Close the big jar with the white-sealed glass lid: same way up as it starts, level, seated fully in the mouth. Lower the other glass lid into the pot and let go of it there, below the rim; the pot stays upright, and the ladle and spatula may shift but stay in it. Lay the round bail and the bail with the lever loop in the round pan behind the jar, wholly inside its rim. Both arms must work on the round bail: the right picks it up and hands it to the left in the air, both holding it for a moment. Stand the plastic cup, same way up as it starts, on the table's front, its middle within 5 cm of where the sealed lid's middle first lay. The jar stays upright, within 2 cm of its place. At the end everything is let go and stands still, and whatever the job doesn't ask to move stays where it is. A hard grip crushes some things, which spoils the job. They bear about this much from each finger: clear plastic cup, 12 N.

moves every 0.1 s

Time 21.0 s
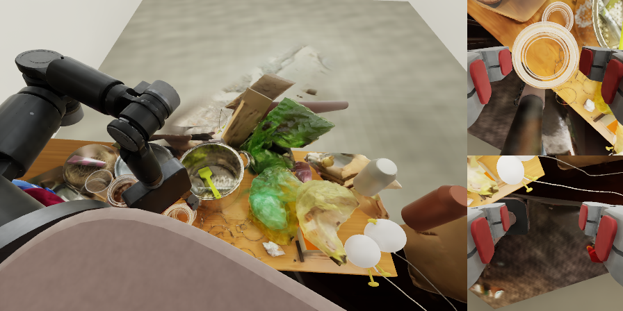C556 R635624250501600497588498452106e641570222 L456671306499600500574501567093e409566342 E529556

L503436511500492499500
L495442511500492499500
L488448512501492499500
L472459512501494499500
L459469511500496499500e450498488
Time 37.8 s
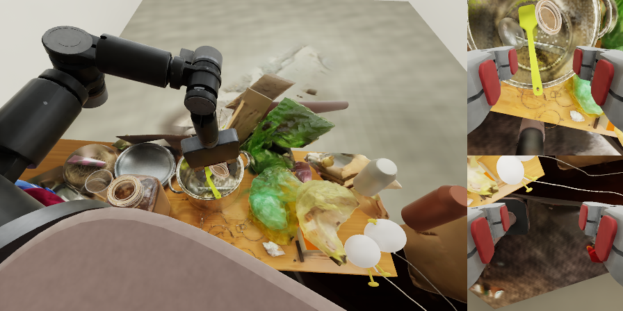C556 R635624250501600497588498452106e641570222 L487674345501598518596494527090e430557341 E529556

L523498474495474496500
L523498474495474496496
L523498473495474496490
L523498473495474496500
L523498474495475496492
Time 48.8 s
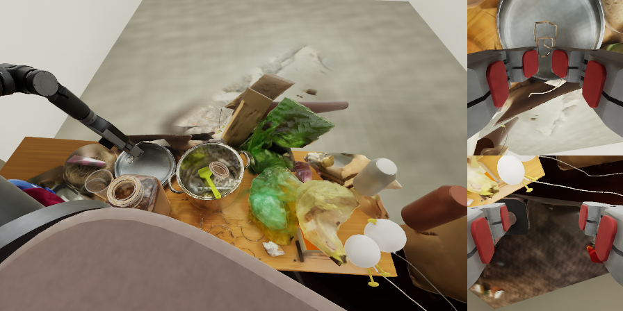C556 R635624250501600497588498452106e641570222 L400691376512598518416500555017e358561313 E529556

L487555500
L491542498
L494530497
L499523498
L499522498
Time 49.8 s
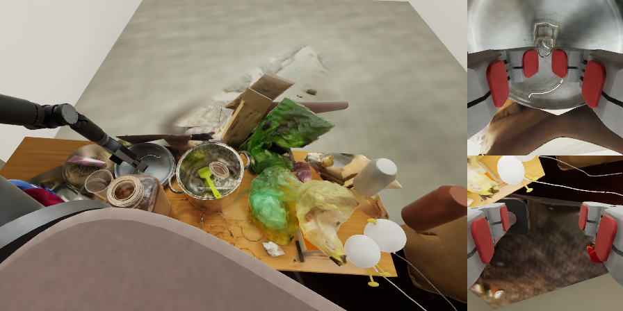C556 R635624250501600497588498452106e641570222 L397715376512598517416500555017e366570321 E529556

hold
hold
L500500500500500500511
L500500500500500500511
L500500500500500500515
L500499500500500500510
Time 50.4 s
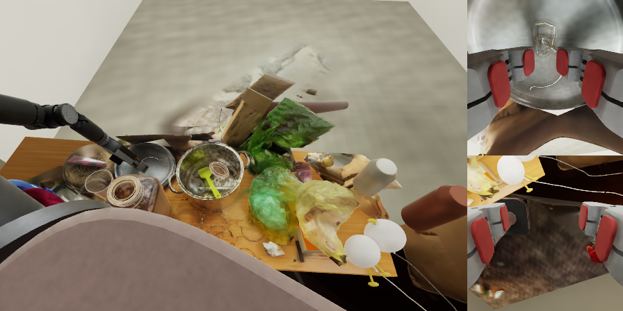C556 R635624250501600497588498452106e641570222 L397715376512598517416500555037e365569321 E529556

L500489500500500500508
L500479500
L500470502501500500511
L500465502501500500509
L500455504501500500526
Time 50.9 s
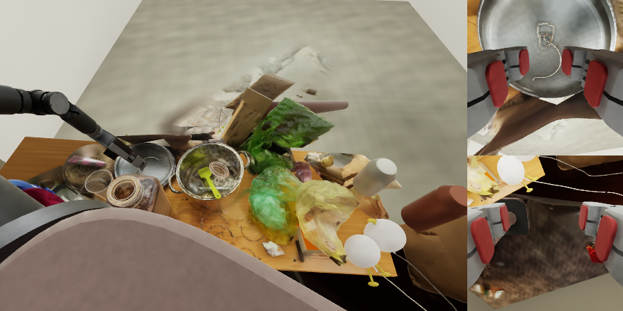C556 R635624250501600497588498452106e641570222 L396702375511598517416500555060e361564317 E529556

L501446504501500499522
L501443504501500499529
L500445504501500500521
L500459504501500500517
L501472504501500500509
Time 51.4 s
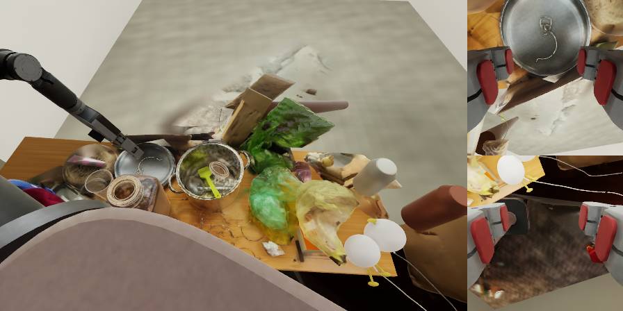C556 R635624250501600497588498452106e641570222 L397677375512598517417501555103e355558309 E529556

L500487501
L501496502
hold
hold
L496498495499504501500
L491496489498509503500
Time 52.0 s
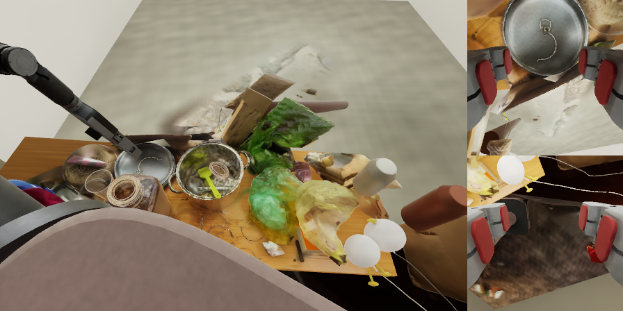C556 R635624250501600497588498452106e641570222 L396675374511598516419500559105e355558308 E529556

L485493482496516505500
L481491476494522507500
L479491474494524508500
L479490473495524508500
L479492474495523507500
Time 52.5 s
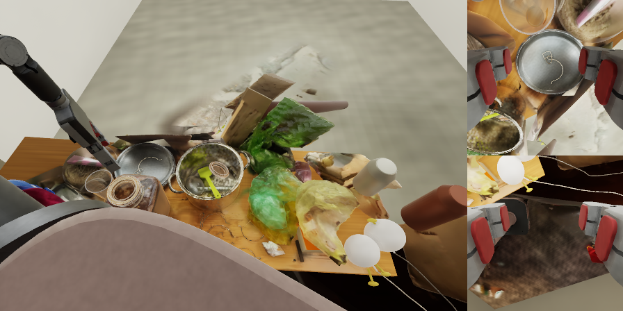C556 R635624250501600497588498452106e641570222 L385670360502600502450499587105e354558307 E529556

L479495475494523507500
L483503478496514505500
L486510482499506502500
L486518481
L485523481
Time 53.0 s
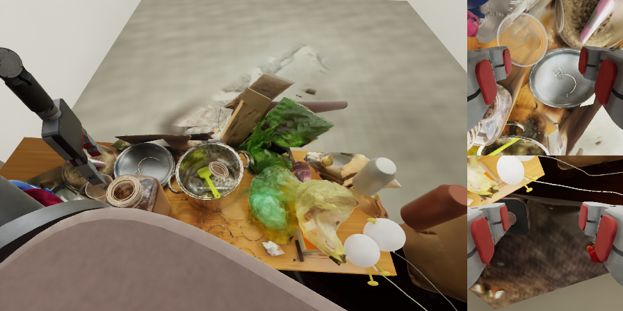C556 R635624250501600497588498452106e641570222 L377675350496600499467500594105e351557302 E529556

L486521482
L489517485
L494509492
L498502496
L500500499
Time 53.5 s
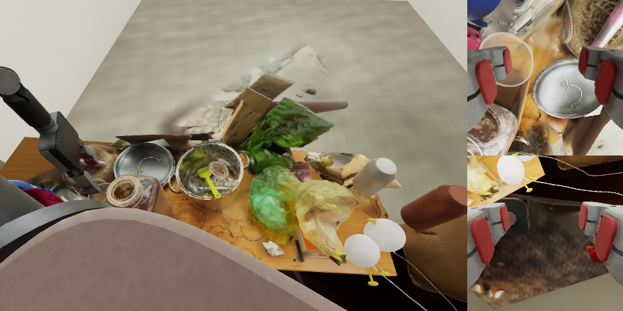C556 R635624250501600497588498452106e641570222 L373681345495600498467500595105e350556298 E529556

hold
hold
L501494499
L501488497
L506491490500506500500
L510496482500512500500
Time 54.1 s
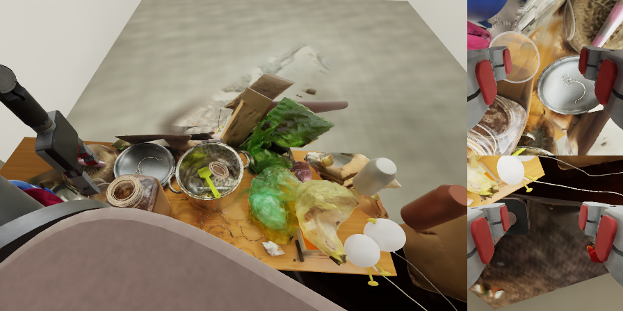C556 R635624250501600497588498452106e641570222 L376677342496600499473500596106e349555296 E529556

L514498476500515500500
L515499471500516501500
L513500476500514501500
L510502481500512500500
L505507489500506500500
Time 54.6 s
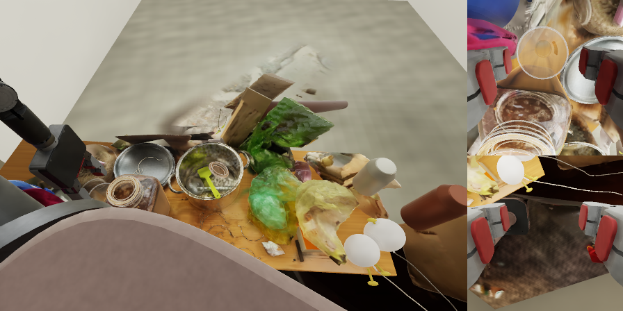C556 R635624250500600497588498452106e641570222 L382678330495600500497500600106e348553291 E529556

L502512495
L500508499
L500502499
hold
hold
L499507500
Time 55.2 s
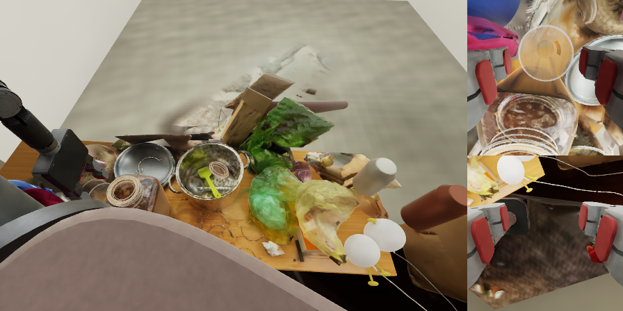C556 R635624250500600497588498452106e641570222 L382681330495600500498500600106e348553292 E529556

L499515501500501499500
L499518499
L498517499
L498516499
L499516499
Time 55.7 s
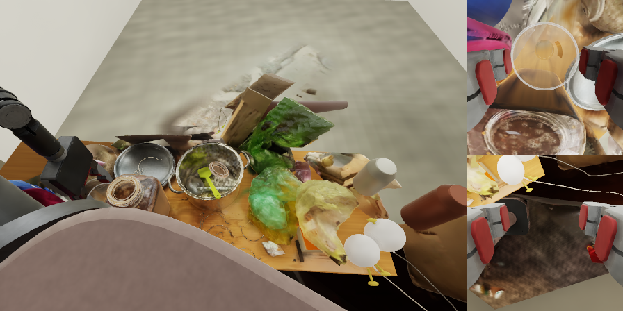C556 R635624250500600497588498452106e641570222 L381689330496600500498500600106e349554295 E529556

L500509499500500500495
L500502499500500500495
L500500499500500500489
L500500500500500500489
hold
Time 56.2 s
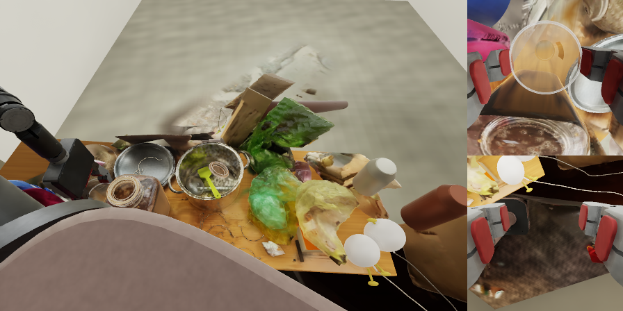C556 R635624250500600497588498452106e641570222 L381691330495600500499500600089e349554297 E529556

hold
L500500500500500500495
hold
hold
hold
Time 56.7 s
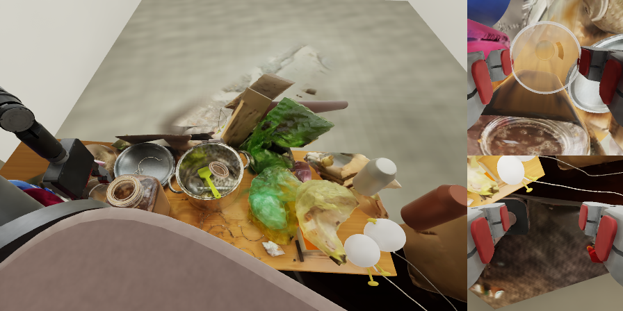C556 R635624250500600497588498452106e641570222 L381691330495600500499500600088e349554297 E529556

hold
hold
hold
hold
hold
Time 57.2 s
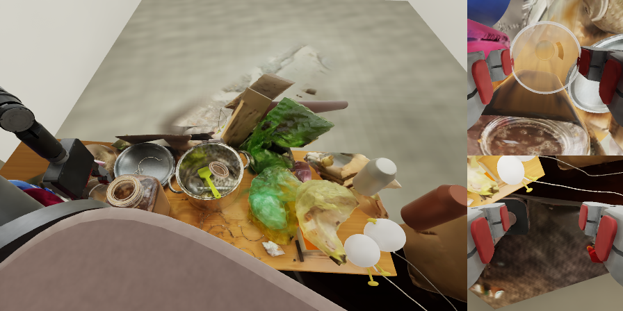C556 R635624250500600497588498452106e641570222 L381691330495600500499500600088e349554296 E529556

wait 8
L500492500
L500484499
L500482500
L500483501
L500491502
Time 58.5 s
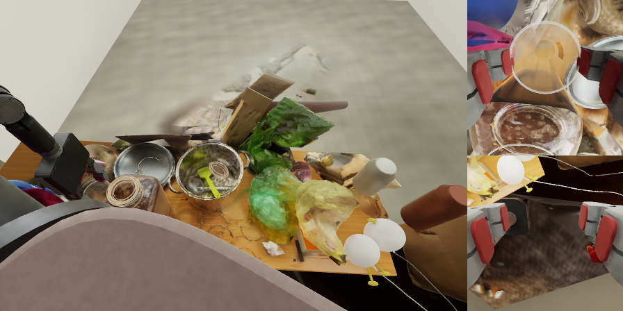C556 R635624250500600497588498452106e641570222 L381684330495600500498500600088e348553293 E529556

L500498501
L500500500
hold
L497489504
L495478508
L495466520
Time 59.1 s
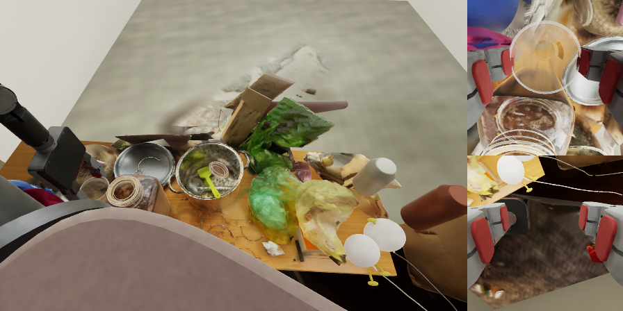C556 R635624250500600497588498452106e641570222 L379677332495600499499501600088e348553292 E529556

L494459529
L496455539
L499454544
L510456543501498500500
L518459541501496500500
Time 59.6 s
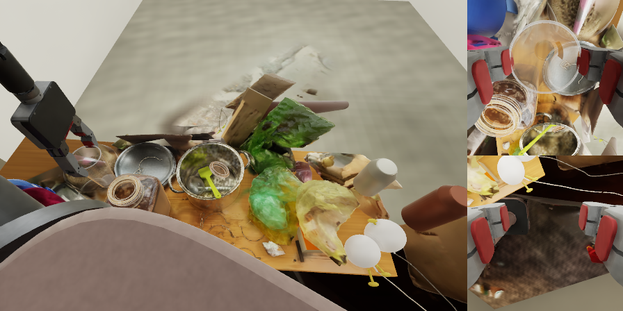C556 R635624250501600497588498452106e641570222 L379654350495600499496501600088e352557303 E529556

L534465535501492499500
L546470529501487500500
L554478520501493500500
L559484512
L561492502500506500500
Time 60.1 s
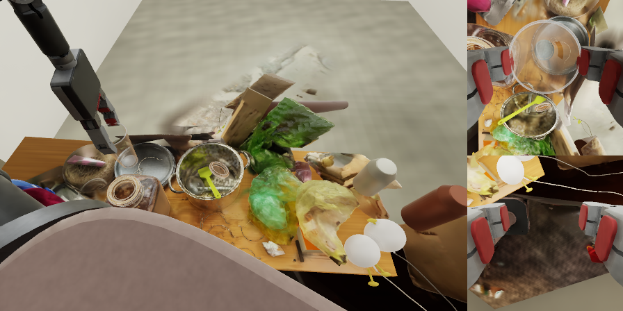C556 R635624250501600497588498452106e641570222 L405642361495600499485500599088e367556325 E529556

L563497496500511500500
L564500493500512500500
L563500492500512500500
L560500488500512500500
L557500485500512500500
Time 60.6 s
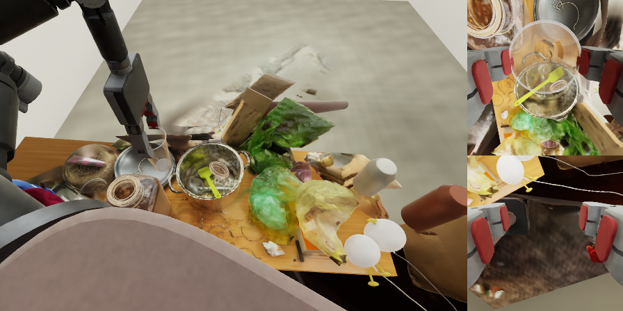C556 R635624250501600497588498452106e641570222 L437642357495600500506500600088e387554338 E529556

L549501476500512500500
L542501467500512500500
L532501456500511500500
L525502449500511500500
L518505445500511500500
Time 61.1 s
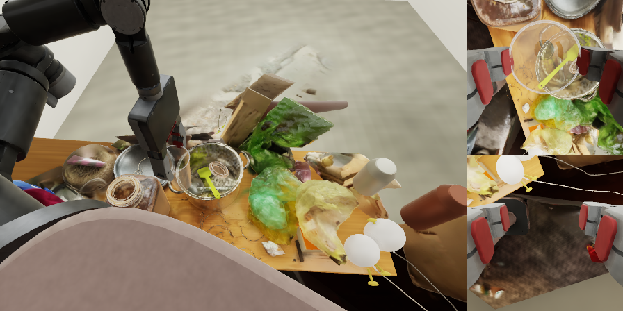C556 R635624250501600497588498452106e641570222 L456643336495600502524499597088e404554343 E529556

L514508442500511500500
L510517445500512500500
L508526449500512501500
L504537454500513501500
L501545457500514500500
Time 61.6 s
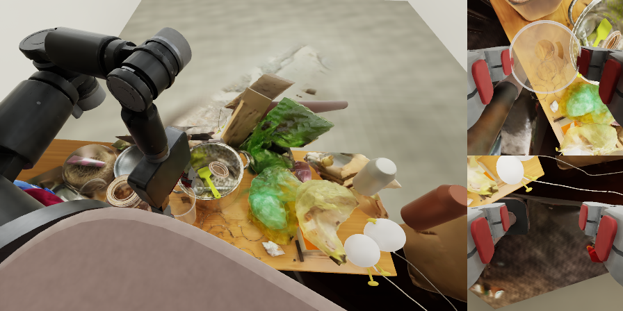C556 R635624250501600497588498452106e641570222 L461656309495600503545499589088e419560342 E529556

L497550463499511500500
L494552468499510501500
L489551480500505501500
L485548488
L488534494
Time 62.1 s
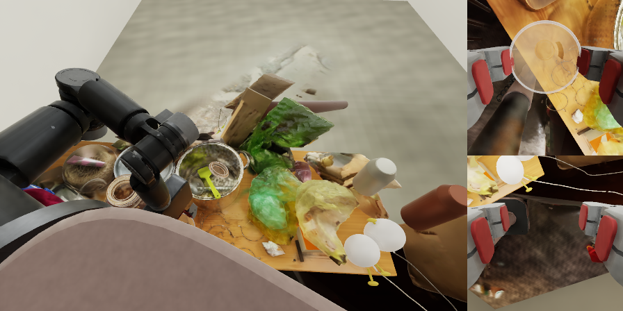C556 R635624250501600497588498452106e641570222 L457681298495600504554499584088e423575339 E529556

L493522497
L497517499
L498515499
L499514499
L499513500
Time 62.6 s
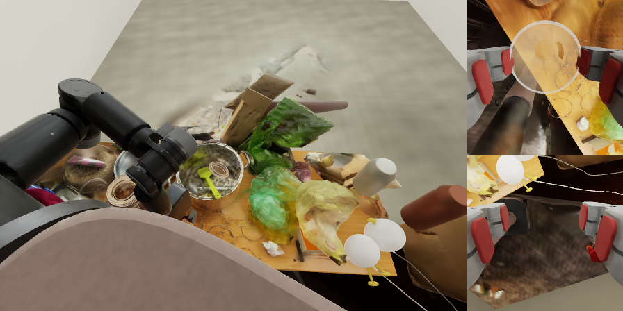C556 R635624250501600497588498452106e641570222 L456690297496600503554500584088e421580337 E529556

L499508500
L499502500
hold
hold
L500500500500500500519
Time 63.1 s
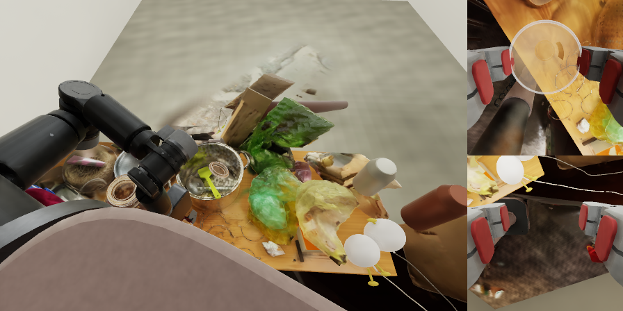C556 R635624250501600497588498452106e641570222 L456691297495600503554500584093e421581337 E529556

L500500500500500500519
L500500500500500500507
hold
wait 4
L500492500
L500484500
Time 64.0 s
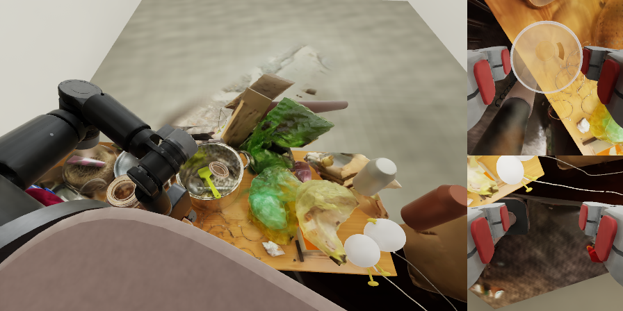C556 R635624250501600497588498452106e641570222 L455689297495600503554500584106e421580337 E529556

L501478500
L501475500
L502469501
L502464501
L502471501
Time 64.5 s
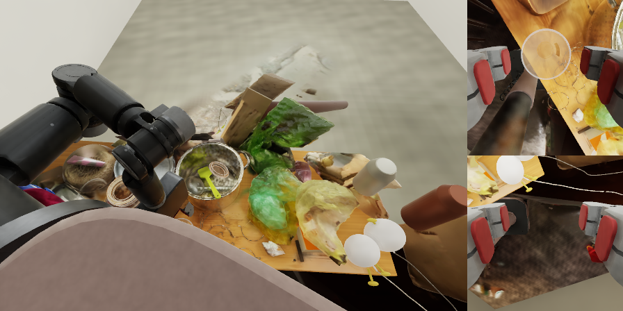C556 R635624250501600497588498452106e641570222 L455674297495600503554500584106e423573339 E529556

L502479501
L501489500
L501497500e499503499
Le497505499
hold
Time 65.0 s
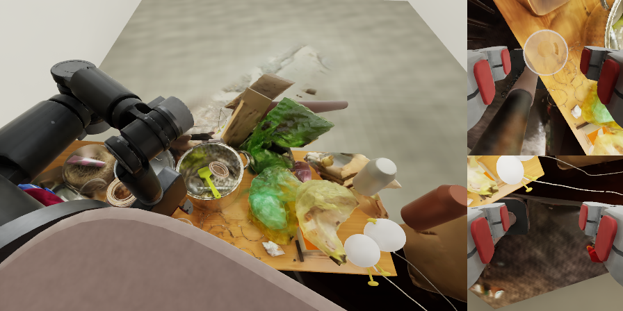C556 R635624250501600497588498452106e641571221 L456670297495600503554500584106e423571340 E529556

hold
hold
R490507501500502503500 L505493501497497497500
R481514503500505506500 L510487502495493495500
R468525505500508509489e504516485 L518478505492486491500
R457534505501511512489e504523479 L525470506489482487500
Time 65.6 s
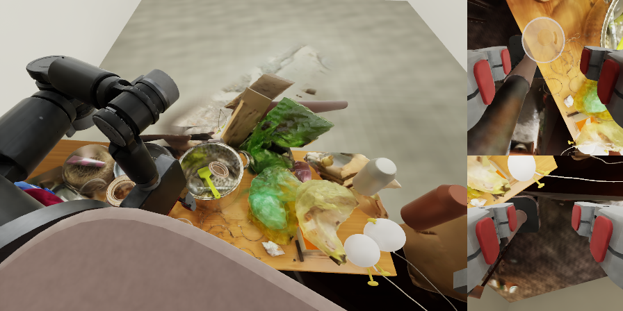C556 R624632252489599499583508444092e641577218 L461663298506600493542504590106e412570341 E529556

R454538503500512514500 L536473509489482486500
R452539505500512514493 L545478510490483487500
R451539505500512514487 L551484510491485488500
R449539505500512515500 L556489510492486488500
R449539504500512515490 L555491509493487488500
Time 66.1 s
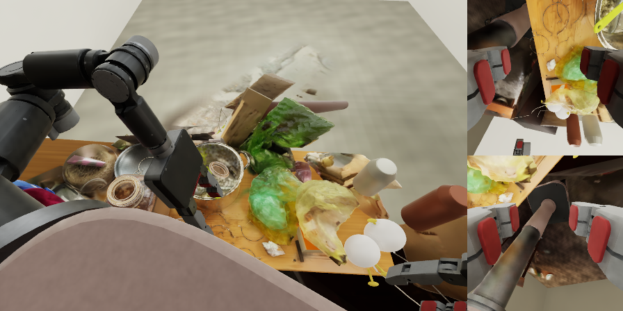C556 R599652255464593505563528428070e633597207 L488653303533593482517512598106e399571339 E529556

R450539504500512515494 L552492508493488489500
R450539504500512515506 L538494506494491492500
R449539504500512514492 L525496503496494495500
R448537503500512514500 L512498501498497498500
R448535503500512515492 L503500500
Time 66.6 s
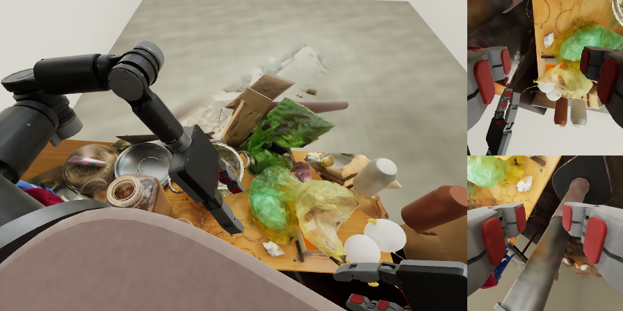C556 R572672259443580517536543417053e615615189 L503651305545587480507519598106e400574339 E529556

R447532502505510513490
R446529501510508510506
R444524499518504506489
R443521498526501502494
R441518496527500500513
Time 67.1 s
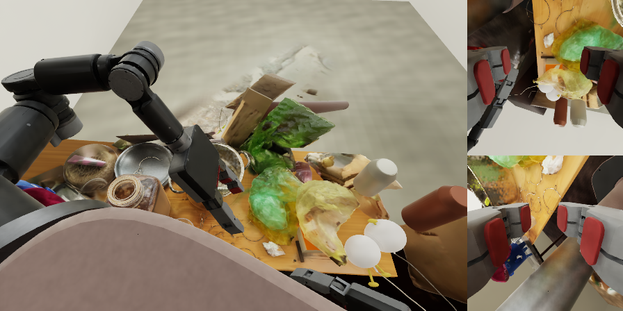C556 R544685262437562546524572435033e589619162 L503651305545587480507519598106e400574339 E529556

R441517494526500501492
R443515496526500501507
R449518494522501499493
R463515488515499499505e646492543
R472521478512499499500e606498555
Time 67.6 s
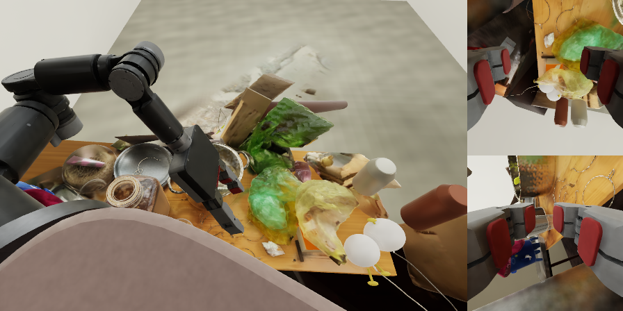C556 R519686269436539566521592467027e602614152 L503651305545587480507519598106e400574338 E529556

R483533468510499496500e552502540
R489518472510498497500e521501522
R487500482506496500500
R496500495
hold
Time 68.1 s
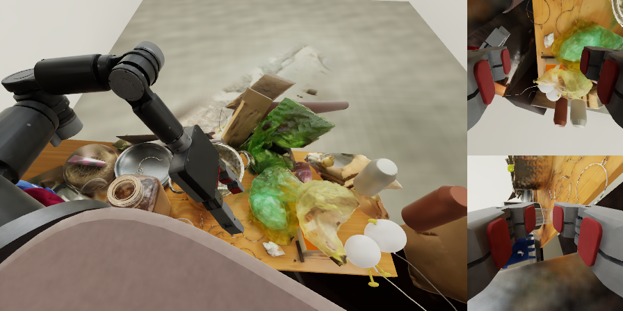C556 R515692261436535569524594475032e614615161 L503651305545587480507519598106e400574339 E529556

hold
hold
hold
hold
hold
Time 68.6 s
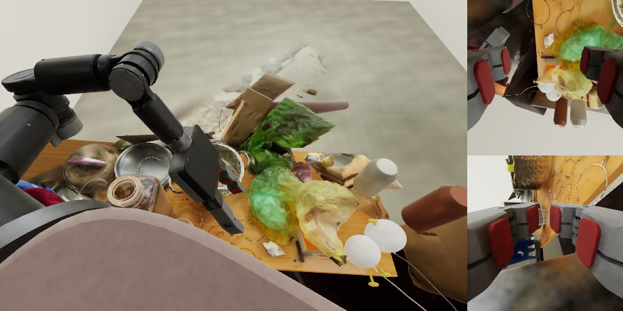C556 R515692261436535569524594475027e614615161 L503651305545587480507519598106e400574339 E529556

hold
hold
hold
hold
hold
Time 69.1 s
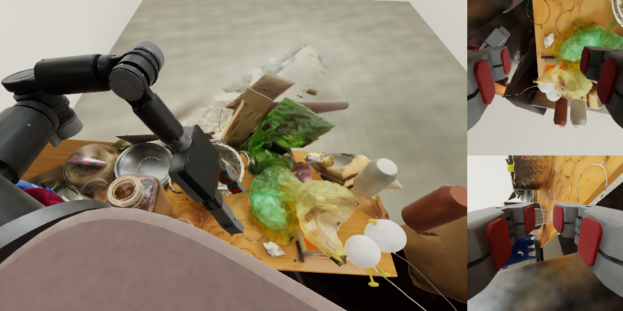C556 R515692261436535569524594475028e614615161 L503651305545587480507519598106e400574339 E529556

hold
hold
hold
hold
hold
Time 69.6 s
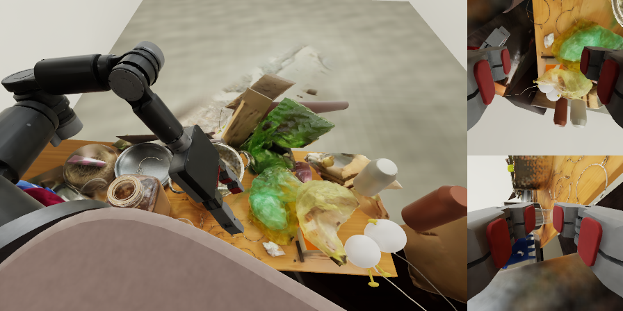C556 R515692261436535569524594475032e614615161 L503651305545587480507519598106e400574339 E529556

hold
hold
hold
hold
hold
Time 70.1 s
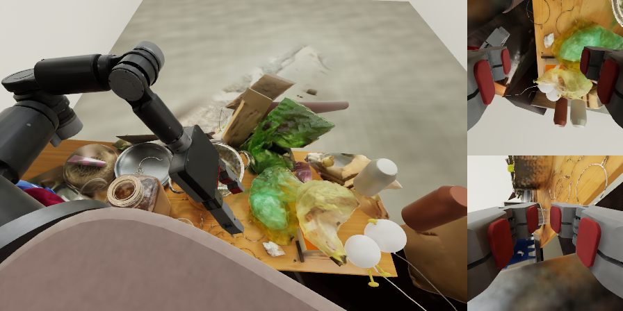C556 R515692261436535569524594475028e614615161 L503651305545587480507519598106e400574339 E529556

hold
hold
hold
hold
hold
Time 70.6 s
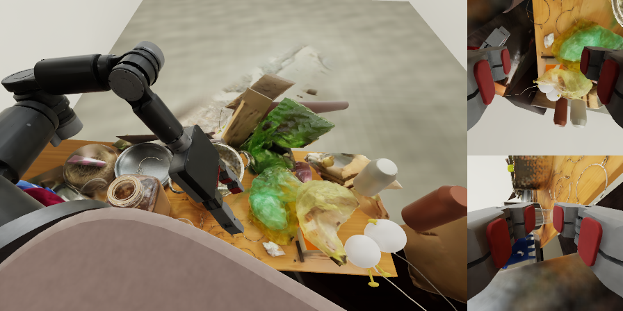C556 R515692261436535569524594475027e614615161 L503651305545587480507519598106e400574339 E529556

hold
hold
hold
hold
R500507500500500500505e501507502 L500507500e499507500
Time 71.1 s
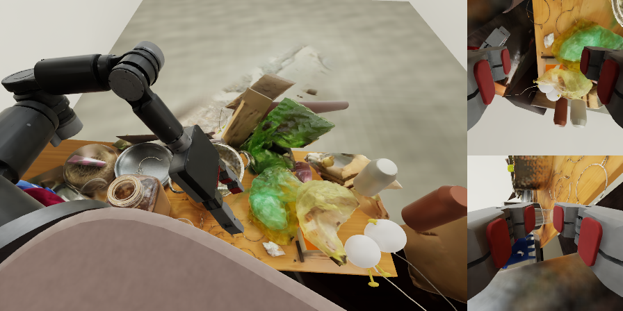C556 R515693261436535569524594475030e614615161 L503651305545587480507519598106e400575339 E529556

R500514500e501514502 L500514500e499514500
R500518500e500517502 L500518500e499518499
R500517500500500500506e501518500 L500517499e500517501
R500518500e501520500 L500518500e499518501
R500518500e500519500 L500518501e499518500
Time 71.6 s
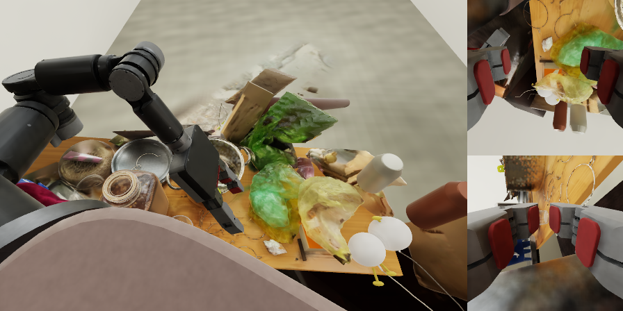C556 R518693260437535569524594475024e616615160 L505652304545587480507519598106e402575338 E529556

R500518500e500518500 L500518501e499518500
R500518500e500518500 L500518500e499518500
R500518500e500518500 L500518500e499518500
R500518500e500518500 L500518500e500518500
R500518500500500500505e500518500 L500518500e500518500
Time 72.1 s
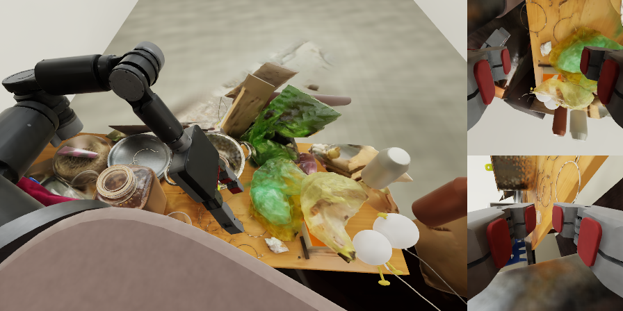C557 R518695260436535569524594475028e616617159 L505654304545587480507519598106e402577338 E529556

R500518500e500518500 L500518500e500518500
R500517500e500518500 L500518500e499518500
R500517500500500500507e500518500 L500518500e500518500
R500518501e500518500 L500518500e499518500
R500512500e499512500 L500512500e500512500
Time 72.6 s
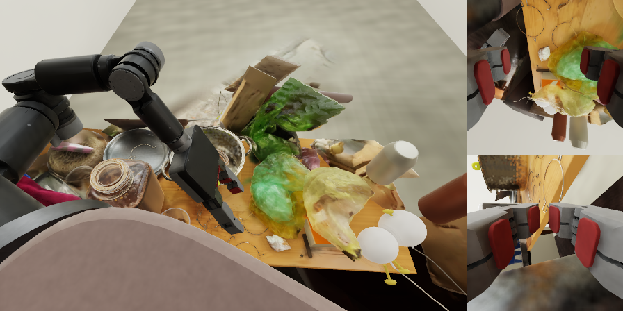C556 R519691262435535567525594476025e620613164 L505650306545587481504519598106e401573336 E529556

R500506500500500500506e500506500 L500505500e499506500
R500503500e500503500 L500502500e499503500
R501503500e501504500 L500503500e499503500
R500502500e501505500 L500503500e499503501
R500502500e501505499 L500503499e500503501
